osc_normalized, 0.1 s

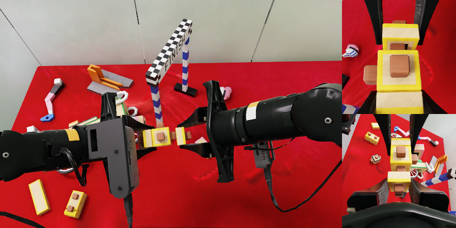R 210 -21 295, 22 70 -68, 91 10 40, 31. L 206 53 293, 34 -70 -62, -92 -10 -39, 31. Camera 13 -3 693, 52 3 -85, -1 -100 -4

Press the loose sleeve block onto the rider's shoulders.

[0.006, 0.002, 0.013, 0.012, -0.003, -0.005, 1.00, -0.003, 0.001, -0.009, 0.003, 0.003, -0.003, 1.00]
